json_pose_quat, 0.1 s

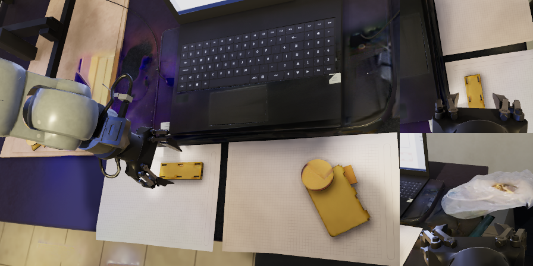R 296 -342 177, 78 20 -59, 25 -97 1, 89. L 286 238 57, -1 -7 -100, -100 9 1, 66. Camera 150 -208 716, 26 50 -83, 15 -87 -48
{"right": {"position": [0.296, -0.342, 0.177], "rotation": [0.051, -0.884, -0.118, -0.450], "gripper": 0.089}, "left": {"position": [0.286, 0.238, 0.057], "rotation": [0.030, 0.673, -0.739, 0.022], "gripper": 0.066}}

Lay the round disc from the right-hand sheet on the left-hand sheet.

{"left": {"position": [0.288, 0.221, 0.073], "rotation": [0.032, 0.635, -0.772, 0.025]}}
